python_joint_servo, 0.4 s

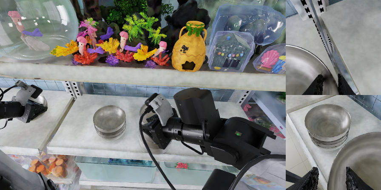R joints 43 38 31 -26 -7 -3, 183 -36 178, 52 64 -56, 76 -65 -3, 34. L joints 43 97 58 -31 44 66, 335 382 99, 66 -33 -67, -50 -86 -7, 20. Camera -83 -4 555, 73 -5 -68, -5 -100 2
right.servo_j([0.744, 0.668, 0.537, -0.456, -0.125, -0.053])
right.gripper.move(0.034)
left.servo_j([0.751, 1.685, 1.019, -0.535, 0.761, 1.150])
left.gripper.move(0.020)

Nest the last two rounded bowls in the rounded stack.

right.servo_j([0.737, 0.616, 0.571, -0.547, -0.127, -0.063])
left.servo_j([0.663, 1.423, 0.810, -0.472, 0.801, 1.076])
left.gripper.move(0.000)
